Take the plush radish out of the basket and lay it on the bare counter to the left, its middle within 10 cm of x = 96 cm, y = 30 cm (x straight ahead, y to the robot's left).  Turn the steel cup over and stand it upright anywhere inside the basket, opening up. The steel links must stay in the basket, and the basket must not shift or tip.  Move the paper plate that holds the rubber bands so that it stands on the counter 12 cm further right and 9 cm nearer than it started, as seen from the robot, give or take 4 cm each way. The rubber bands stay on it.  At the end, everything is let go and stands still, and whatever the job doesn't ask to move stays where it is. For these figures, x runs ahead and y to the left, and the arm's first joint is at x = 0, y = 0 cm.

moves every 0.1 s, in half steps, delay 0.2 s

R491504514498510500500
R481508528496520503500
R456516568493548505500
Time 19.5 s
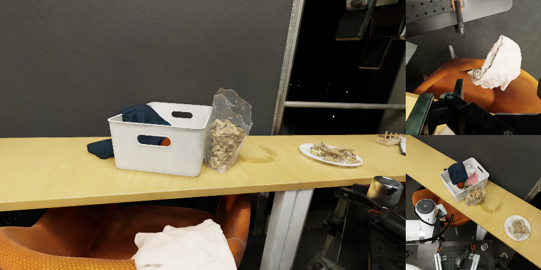C516 R543491311478597489423477440088e653389260

R431524604489574508500
R410532632485594509500
R397538647484604509500
R390544653482608510500
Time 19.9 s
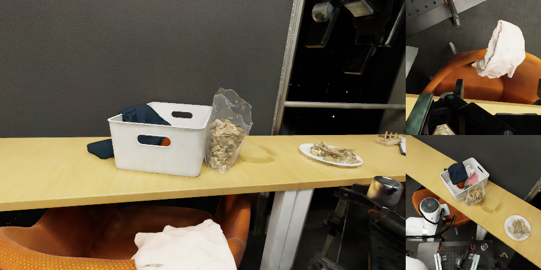C516 R539492319473596493413473460088e648387262

R384546654480610510500
R382546654480610512500
R382544656480612512500
R385544660482610512500
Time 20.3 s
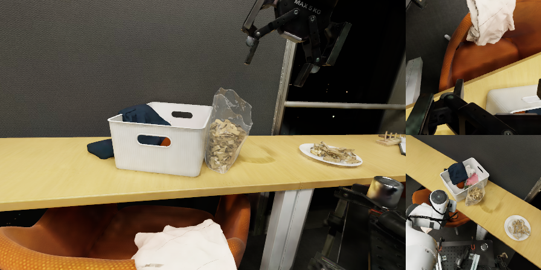C516 R526498340467594502406467512088e631386274

R386542662482612512500
R386542662484612513500
R386542664484612513500
R388548661487606515500
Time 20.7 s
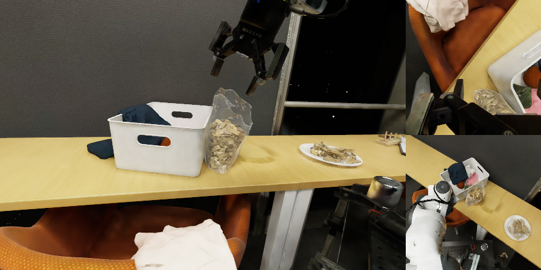C516 R510504364467593514434466567088e614391292

R385554658489600515500
R389568649491586516500
R392578642495576517500
R398592633499560516500
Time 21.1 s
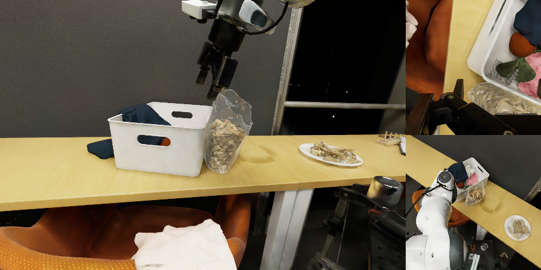C516 R497511384470593523478470593088e599402304

R401598628504550518500
R407604617506538519500
R411606606506532519500
R420604588505524515500
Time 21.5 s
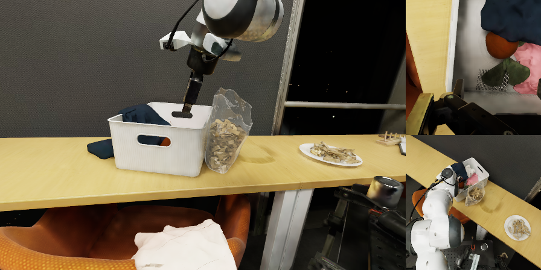C516 R487523399471591529504471596088e586415312

R427600574505518513500
R438586557504512509500
R446572546504508507500
R458548537504504507500
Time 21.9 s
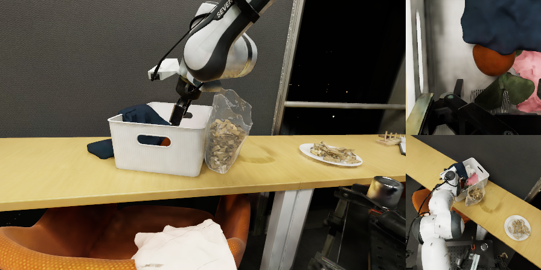C516 R478542410470589533516470594088e576434318

R465530529503504505500
R474510524503504505500e483542497
R482500520503504505500e487526495
R486494513
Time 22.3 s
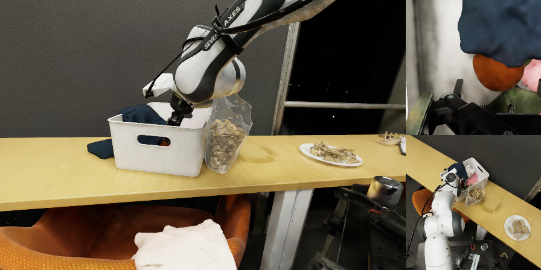C516 R474550413469589534517470594088e573444320

R489492508
R491492508
R493494507
R495496507
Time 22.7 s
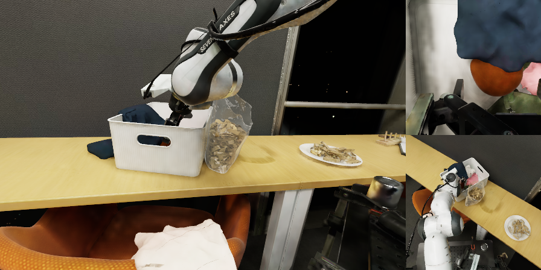C516 R473549414469588535519470593088e572446320

R497498505
hold
hold
hold
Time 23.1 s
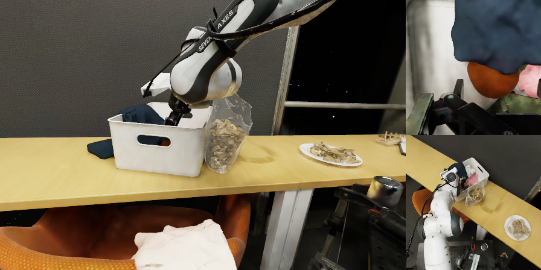C516 R473549415468588536519469593088e571447320

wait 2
R500512500495500495500
R498522502490500492500
R497540507485502489500
R495554513483502487500
R490560520488502492500
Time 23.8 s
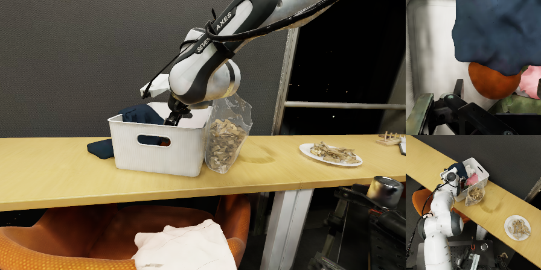C516 R472551414470589534518471594088e571450321

R485562526493502495500
R484558524
R485550519
R489536516
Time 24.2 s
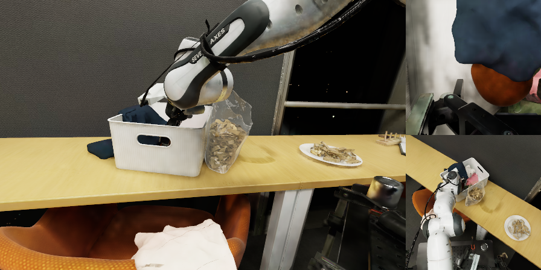C516 R471558416474591530517473595088e571459322

R493522514
R498510511496504501460
R502502508494504499460
R505498505494506499460
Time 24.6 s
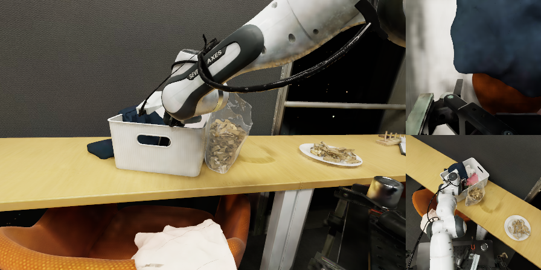C516 R469564418473591531515473595086e571469324

R507498503494506499460
R508498500494506499460
R508498498494506499460
R508498498496504499460
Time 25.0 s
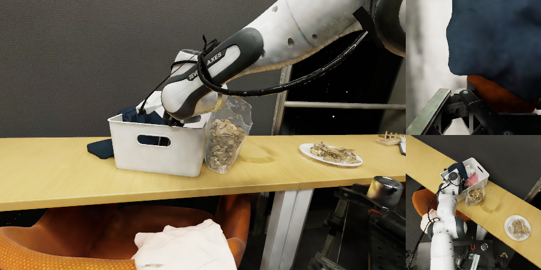C516 R469564418473591530516473595064e572471324

R505496497498504498460
R507488496
R507480496
R512456498
R516434497
R522408496e492390481
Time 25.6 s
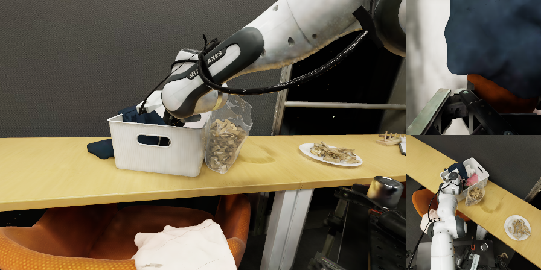C516 R469563419473592530516474595064e572470324

R527392493e493372477
R530376488
R531368484
R533362481495498495490
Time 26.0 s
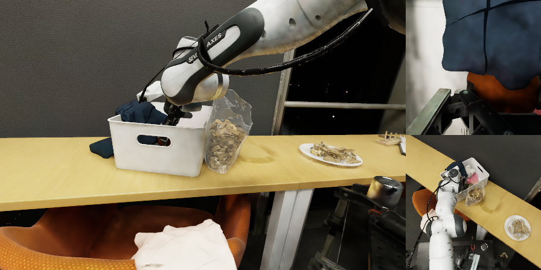C516 R469552421472591531519474595064e571462323

R534358477495498495490
R534356477
R532358475
R531376473
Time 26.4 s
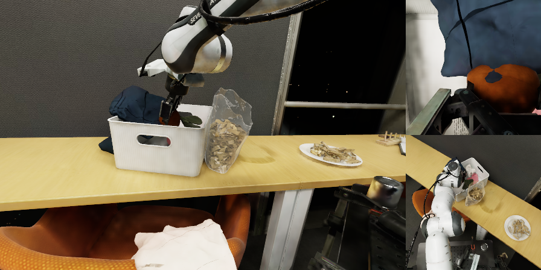C516 R471536421473591531519474595064e572450322

R533396473
R534426477
R535450481
R531472484
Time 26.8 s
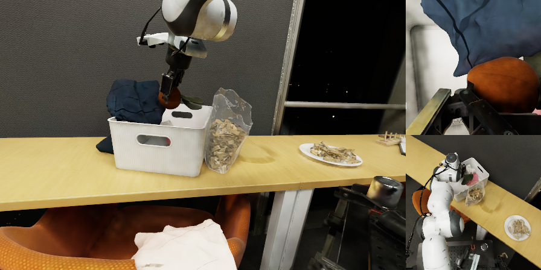C516 R471516420472591530519475595064e574439320

R528484486
R526490487
R524492487
R524490487
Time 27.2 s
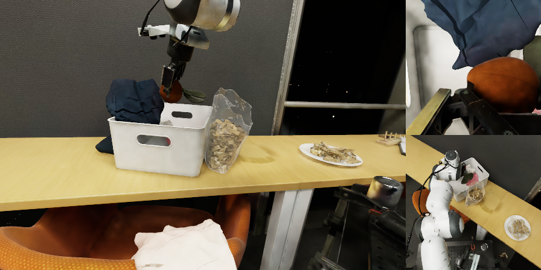C516 R472514420472592529519475595064e575436319

R524490487
R522492487
R520498488
R518510490
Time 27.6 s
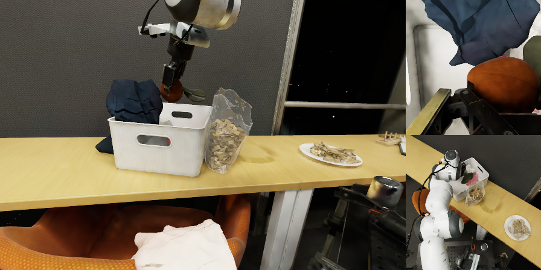C516 R473512419473592529518475595064e575435318

R515518495
R510518500
R503512504
R497504507
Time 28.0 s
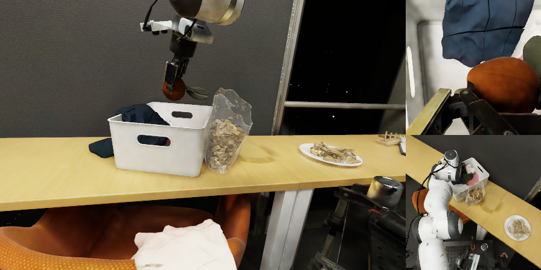C516 R475512417474592528517476595064e576432317

R495498507
R493498505
R493498505
R493498505
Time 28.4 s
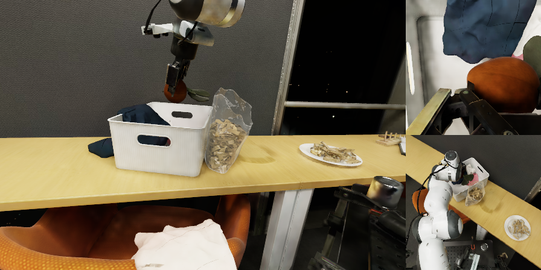C516 R476513417475593528517476595064e576432317

R493498505
R493498505
R495500505
R495502505
R497504505
R497504505
R497504505
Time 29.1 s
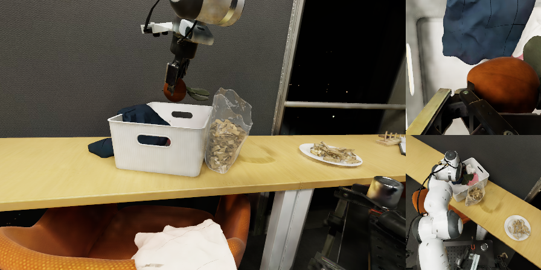C516 R475512417474592528517475595064e576432317

R499504504
R499502504
hold
hold
hold
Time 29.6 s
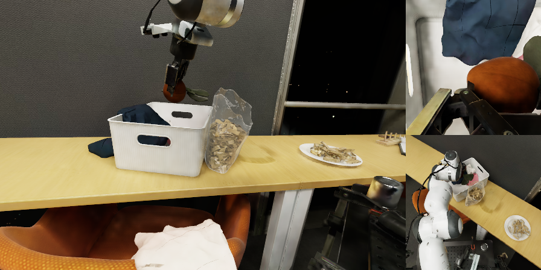C516 R475513418475592529517475595064e576432317

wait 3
R491500485504492499490
R483502475510482498490
R458504441521456492490
R441508410530434486490
R427510380537416480490
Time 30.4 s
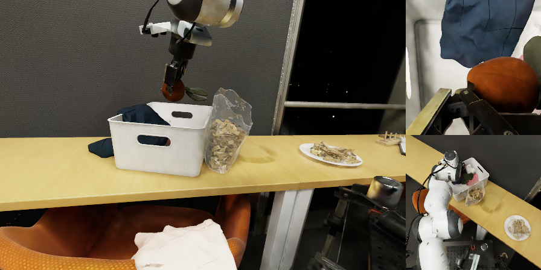C516 R473512418473591531514472595064e575433316

R423508362540406478490
R429502357542402475490
R433498358544400475490
R438496364546400474490
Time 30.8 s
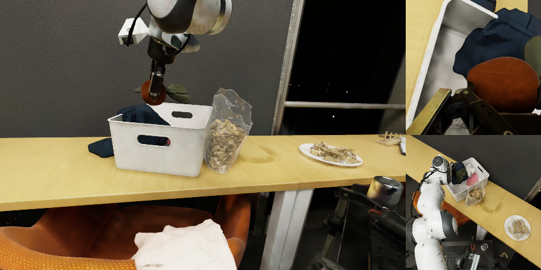C516 R459514403467587537476454586064e572432311

R440496365545400473490
R441502369545400473490
R440508373545400473490
R445526389544404475490
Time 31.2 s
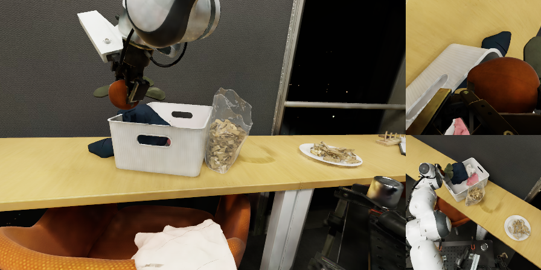C516 R445515384458582539436443551064e570431305

R448544404544406477490
R455578429543412479490
R457604449541416480490
R462632475537422482490
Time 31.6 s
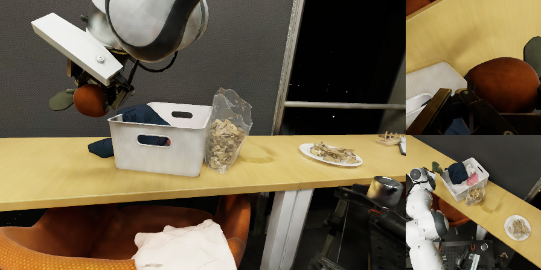C516 R434520365449579534416446498064e568434304

R462648491536424485490
R462654504535430489490
R459654510533436491490e482674534
R462628514524454495490
